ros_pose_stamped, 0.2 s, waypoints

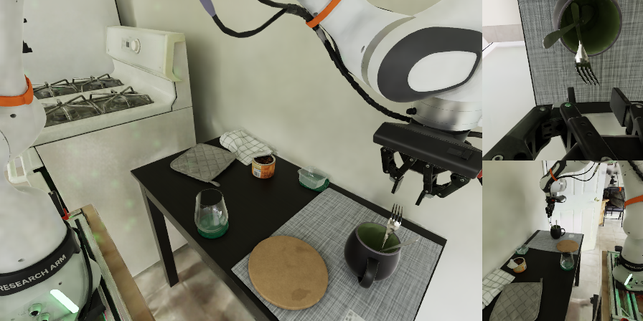R 589 -376 212, 17 -1 -99, 5 100 -1, 41. Camera 94 -430 518, 56 63 -53, 75 -66 1
pose: {position: {x: 0.5894, y: -0.3762, z: 0.2118}, orientation: {x: 0.026, y: 0.996, z: -0.005, w: 0.086}}
gripper: {position: 0.0411}

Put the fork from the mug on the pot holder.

pose: {position: {x: 0.5924, y: -0.3761, z: 0.1985}, orientation: {x: 0.032, y: 0.996, z: -0.006, w: 0.087}}
gripper: {position: 0.0416}
